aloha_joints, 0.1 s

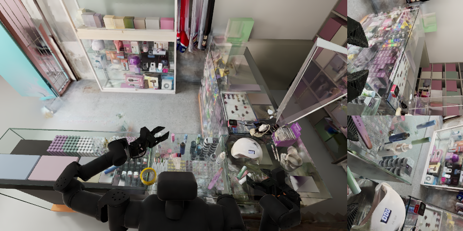R joints 23 -23 -71 -153 5 74 95, 267 -444 177, 76 29 -59, 37 -93 3, 95. L joints -53 73 -49 -136 84 23 16, 497 70 237, 71 -66 -25, -69 -73 -4, 39. Camera -108 -3 1114, 64 3 -77, 4 -100 0
[-0.926, 1.273, -0.855, -2.370, 1.463, 0.404, 0.281, 0.41, 0.407, -0.409, -1.242, -2.664, 0.084, 1.292, 1.658, 1.00]

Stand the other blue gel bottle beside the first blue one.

[-0.762, 1.425, -0.740, -2.333, 1.444, 0.481, 0.175, 0.42, 0.407, -0.409, -1.242, -2.664, 0.084, 1.292, 1.658, 1.00]
